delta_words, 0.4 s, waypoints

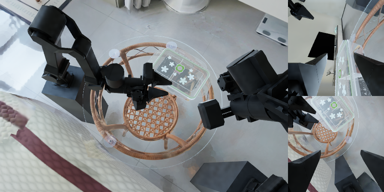R 214 501 152, -9 95 30, 95 0 31, 85. L 77 624 250, 99 9 -4, -10 97 -22, 56. Camera 721, 0 94 33, 100 0 0

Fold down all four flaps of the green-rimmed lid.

R right 0 tipaway 0 open 1 L left 4 up 1 near 5 tipaway 0 open 29
